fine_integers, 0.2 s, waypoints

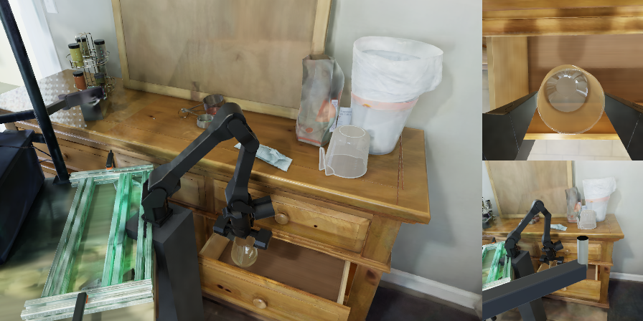R 181 -184 -259, 26 2 -97, 3 -100 -1, 74. Camera -513 -507 591, 75 36 -56, 43 -90 0
18130,-18433,-25851,-30966,-464,-4109,7448

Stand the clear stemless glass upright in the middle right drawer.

18370,-18471,-30139,-31148,-586,-4148,6816
